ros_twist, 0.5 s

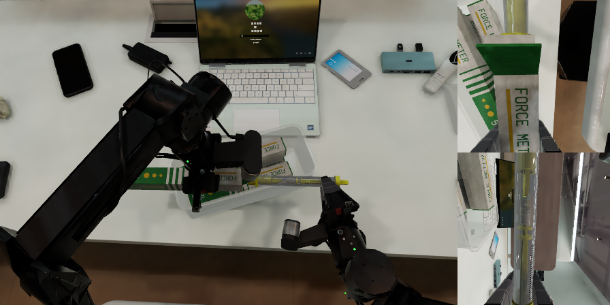R 281 -106 174, 96 26 -1, 1 2 100, 17. L 286 97 182, -1 -17 -99, -100 -2 2, 32. Camera 3 4 850, 45 9 -89, 5 -100 -7

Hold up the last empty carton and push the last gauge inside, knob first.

right_twist: {linear: {x: 0.001, y: 0.054, z: 0.001}, angular: {x: 0.00, y: 0.00, z: 0.00}}
right_gripper: {position: 0.004}
left_twist: {linear: {x: 0.000, y: 0.000, z: 0.000}, angular: {x: 0.00, y: 0.00, z: 0.00}}
left_gripper: {position: 0.027}
